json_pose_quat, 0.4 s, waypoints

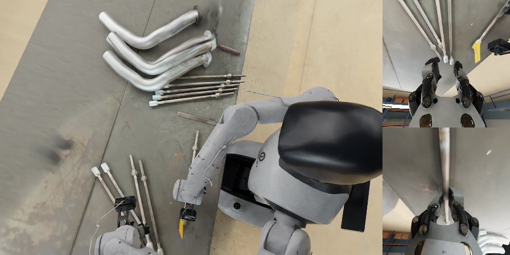R 335 194 23, 0 0 -100, 99 17 0, 12. L 462 384 202, 0 0 -100, -86 -50 0, 33. Camera 341 166 1086, 7 -23 -97, -94 -33 1
{"right": {"position": [0.335, 0.194, 0.023], "rotation": [0.000, -0.645, -0.764, -0.002], "gripper": 0.012}, "left": {"position": [0.462, 0.384, 0.202], "rotation": [0.000, 0.867, -0.498, -0.001], "gripper": 0.033}}

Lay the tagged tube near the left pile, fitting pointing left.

{"right": {"position": [0.335, 0.194, 0.022], "rotation": [0.000, -0.644, -0.765, -0.002], "gripper": 0.033}, "left": {"position": [0.463, 0.384, 0.201]}}
